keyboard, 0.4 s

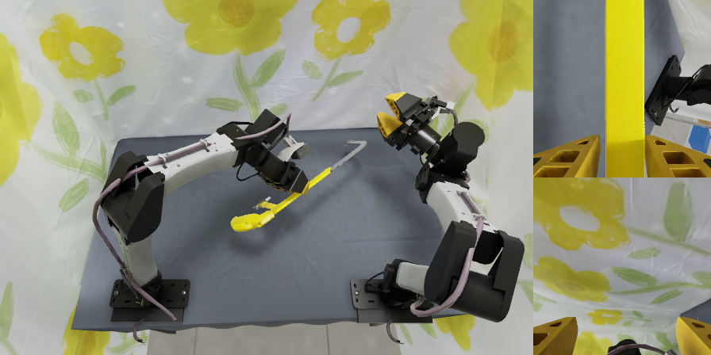R 267 568 508, -63 -9 78, 1 99 12, 62. L 69 719 375, 72 64 -27, 48 -74 -47, 27. Camera 872, -2 87 50, 100 2 0

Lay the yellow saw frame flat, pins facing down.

R> r1 L> d26 f19 s2 i12 e10 j6 x27
